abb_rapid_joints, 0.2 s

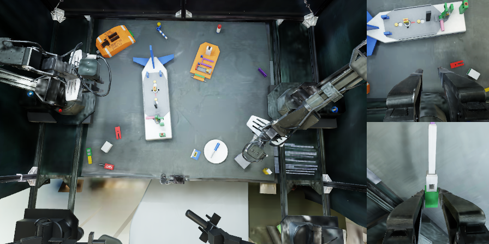R joints 41 -17 56 -3 52 -14, -115 -322 59, 6 -2 -100, 54 84 2, 18. L joints -7 -48 39 4 71 -8, -6 265 258, 0 -48 -88, -100 0 0, 21. Camera -248 -16 963, 18 0 -98, 3 -100 0
T_ROB_R: MoveAbsJ [40.7,-16.8,56.3,-3.3,52.5,-13.6], vmax, fine, tool0;
T_ROB_R: g_MoveTo 17.6;
T_ROB_L: MoveAbsJ [-6.9,-48.3,39.1,3.6,70.6,-7.6], vmax, fine, tool0;
T_ROB_L: g_MoveTo 21.1;

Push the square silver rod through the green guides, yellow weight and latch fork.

T_ROB_R: MoveAbsJ [36.2,-18.1,54.2,-2.2,54.0,-0.3], vmax, fine, tool0;
T_ROB_R: g_MoveTo 0.0;
T_ROB_L: g_MoveTo 21.7;
